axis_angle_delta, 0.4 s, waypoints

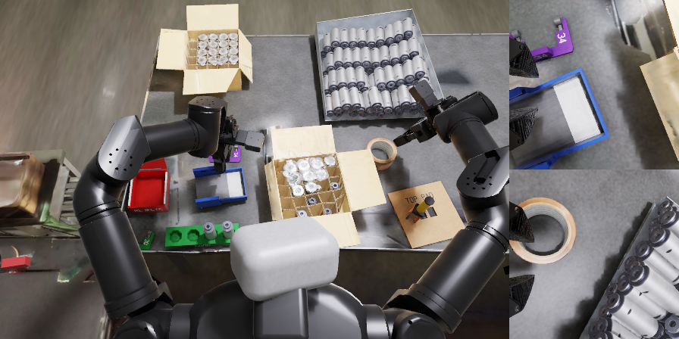R 615 -433 110, 30 22 -93, 57 -82 -1, 37. L 520 143 107, 2 -3 -100, -97 24 -3, 32. Camera -38 29 1153, 46 2 -89, 1 -100 -1

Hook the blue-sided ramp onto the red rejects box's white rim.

right position: 0.0 0.0 0.0; gripper: 3.8
left position: -2.2 0.1 -0.1; rotation: 0.06 0.01 -1.00 35.7; gripper: 3.2
